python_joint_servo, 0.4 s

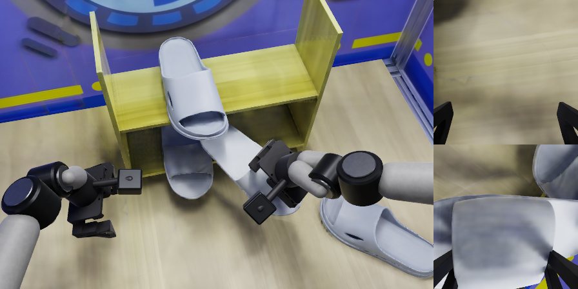R joints -42 55 -73 -117 -40 21 -39, 423 -85 173, 41 25 -88, 68 56 48, 67. L joints -8 53 -16 -111 -23 11 -83, 432 223 141, -6 -31 -95, -99 14 2, 89. Camera 28 104 941, 54 -12 -84, -22 -98 0
right.servo_j([-0.732, 0.957, -1.274, -2.050, -0.693, 0.369, -0.686])
right.gripper.move(0.067)
left.servo_j([-0.145, 0.916, -0.279, -1.933, -0.396, 0.188, -1.441])
left.gripper.move(0.089)

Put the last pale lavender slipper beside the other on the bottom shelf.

right.servo_j([-0.576, 0.706, -1.159, -1.835, -0.636, 0.725, -0.659])
right.gripper.move(0.026)
left.gripper.move(0.090)
